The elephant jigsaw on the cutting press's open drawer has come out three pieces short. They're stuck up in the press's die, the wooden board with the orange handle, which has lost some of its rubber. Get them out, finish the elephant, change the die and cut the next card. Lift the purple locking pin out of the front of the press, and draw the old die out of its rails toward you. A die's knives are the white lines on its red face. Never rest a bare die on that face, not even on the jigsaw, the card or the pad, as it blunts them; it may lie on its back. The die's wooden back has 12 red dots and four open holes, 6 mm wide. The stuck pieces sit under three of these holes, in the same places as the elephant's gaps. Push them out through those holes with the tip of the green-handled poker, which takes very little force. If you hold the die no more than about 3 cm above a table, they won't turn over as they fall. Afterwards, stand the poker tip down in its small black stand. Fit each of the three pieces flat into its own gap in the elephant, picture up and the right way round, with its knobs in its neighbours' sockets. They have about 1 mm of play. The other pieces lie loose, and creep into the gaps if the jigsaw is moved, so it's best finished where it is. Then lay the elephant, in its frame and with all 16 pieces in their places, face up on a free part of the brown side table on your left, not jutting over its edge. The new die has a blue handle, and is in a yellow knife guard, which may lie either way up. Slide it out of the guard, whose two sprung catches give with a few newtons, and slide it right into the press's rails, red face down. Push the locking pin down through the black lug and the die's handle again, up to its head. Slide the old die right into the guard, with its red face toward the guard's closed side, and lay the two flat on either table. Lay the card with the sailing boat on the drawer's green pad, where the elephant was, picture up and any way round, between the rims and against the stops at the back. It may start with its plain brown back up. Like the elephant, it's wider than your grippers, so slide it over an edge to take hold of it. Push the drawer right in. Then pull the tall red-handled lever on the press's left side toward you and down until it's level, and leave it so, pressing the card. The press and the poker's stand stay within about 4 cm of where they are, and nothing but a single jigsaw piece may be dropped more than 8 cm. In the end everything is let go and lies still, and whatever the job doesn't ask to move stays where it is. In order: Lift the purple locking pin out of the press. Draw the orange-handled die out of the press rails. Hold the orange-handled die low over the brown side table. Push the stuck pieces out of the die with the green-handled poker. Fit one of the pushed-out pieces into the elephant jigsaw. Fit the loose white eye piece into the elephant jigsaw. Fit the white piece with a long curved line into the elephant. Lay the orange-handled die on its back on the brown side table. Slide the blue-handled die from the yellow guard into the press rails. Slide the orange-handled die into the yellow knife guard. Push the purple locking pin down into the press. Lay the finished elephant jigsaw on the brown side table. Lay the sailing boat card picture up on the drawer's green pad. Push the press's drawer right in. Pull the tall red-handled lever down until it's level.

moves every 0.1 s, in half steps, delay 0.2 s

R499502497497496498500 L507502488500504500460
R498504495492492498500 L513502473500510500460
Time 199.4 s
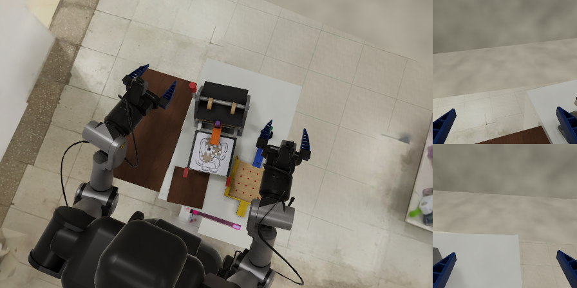C580 R555767315527526593596499473102e527788199 L454769360552526581584501446102e395795259

R501504487487488495500 L522504453499518502460e447496500
R500506484483482490500 L529506441498522503471e433492501
R505502487486486492500e554468487 L524508449498518503484
R507502488485488494500e554466487 L524506449499518502495
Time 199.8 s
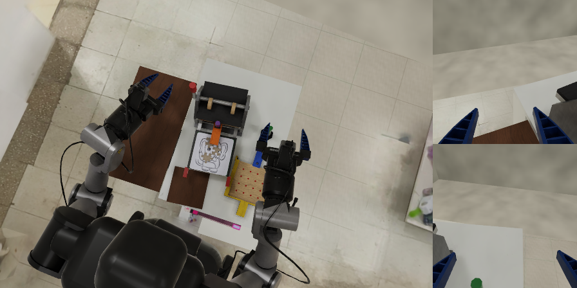C580 R553769313518534592598494483102e533785198 L458770351561527575577501437044e390794259

R501508487483484493500 L528506438498522503500
R503506486484484491500 L529508436496522502500e463492497
R504506484482484492500 L531506437497522501500e463492497
R503504483482484492500e559442485 L532508435498524503500
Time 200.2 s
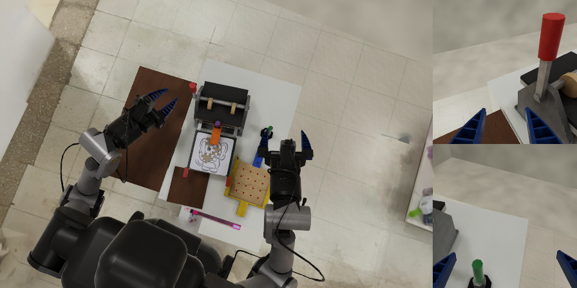C580 R552770310509544590599488496102e544778196 L464771339571529564567500426040e383794257

R503502486484486491500e557438480 L530506443499522502500
R503510483479480488500 L535508451499526502500
R497512480476476489500 L544512451498532503500
R503508479476476489500e548424497 L547512467498534503500
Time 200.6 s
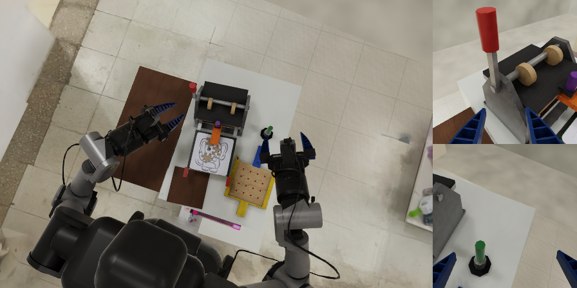C580 R551772306499556583598483512102e554766194 L471772327581530550553500415040e378792259

R500508479474474490500e547414499 L547510478499534502500
R508510477473476487500 L545510486501534503500
R504508481476480489500 L542510487501530503500
R501504489485488494500e519448504 L527506492499518502500
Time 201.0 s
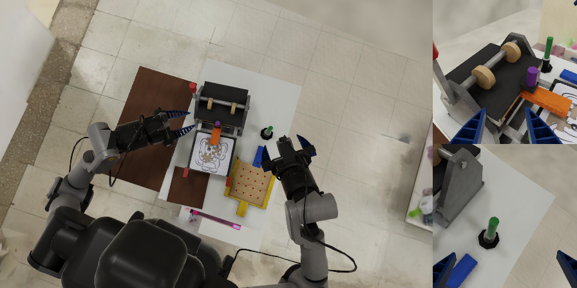C580 R550774302489571570592480534102e561753195 L480775321590533527529500404040e377788265

R499502490487486495500e519444499 L523504492499516502500
R504508484486486492500 L523506492499518502500
R504506489488488493500 L522504494499516502500
R500504491489490496500e508460507 L517504494500512500500
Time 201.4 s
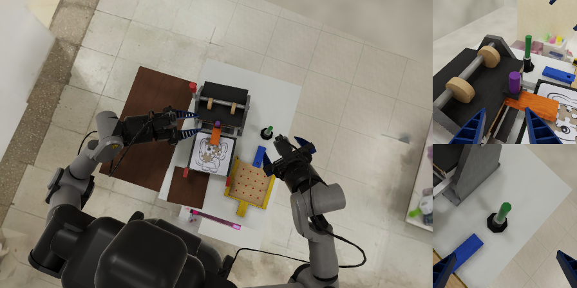C580 R550775299485578560586480546102e565743197 L486776319593534515515500401040e378786271

R499502490489488496500e509452508 L515502494500508500500
R505506487486486492500 L512502495499508502500
R501506487483486493500 L513500493500508500500
R498502495490492497500 L508500498
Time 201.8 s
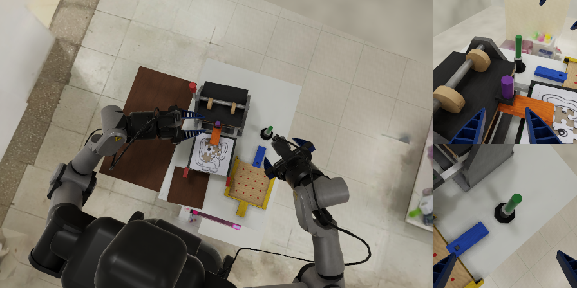C580 R550777296483584551581482556102e566737200 L489777318594534508508500400040e380784274

R498500499495494497500e503464502 L504500498
R499504493493492496500e504456500
R507502492493496496500
hold
